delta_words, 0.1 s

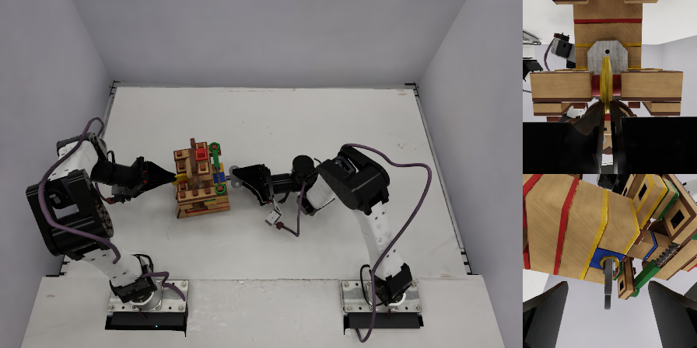R -56 852 476, -99 1 -16, 5 -94 -34, 86. L -235 803 439, 75 64 13, -17 0 99, 7. Camera 965, 1 87 49, 100 -1 0

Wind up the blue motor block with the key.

R close 4 L right 0 close 7
